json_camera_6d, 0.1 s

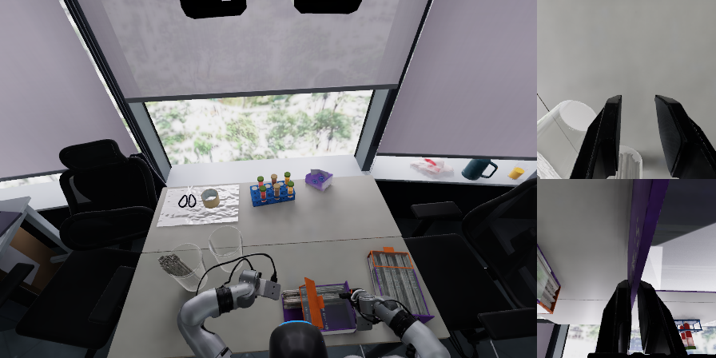R 294 418 889, -1 28 96, -100 6 -3, 5. L -48 393 864, 5 57 82, -21 81 -55, 24. Camera 1020, -3 -69 -72
{"right": {"position": [0.294, 0.418, 0.889], "rotation": [0.069, 0.958, -0.279, -0.998, 0.062, -0.033], "gripper": 0.005}, "left": {"position": [-0.048, 0.393, 0.864], "rotation": [0.978, 0.143, -0.155, -0.205, 0.811, -0.548], "gripper": 0.024}}

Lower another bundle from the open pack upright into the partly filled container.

{"right": {"position": [0.298, 0.417, 0.889], "rotation": [0.065, 0.955, -0.288, -0.998, 0.064, -0.014], "gripper": 0.000}, "left": {"position": [-0.024, 0.398, 0.870], "rotation": [0.983, 0.009, -0.184, -0.115, 0.810, -0.575], "gripper": 0.025}}
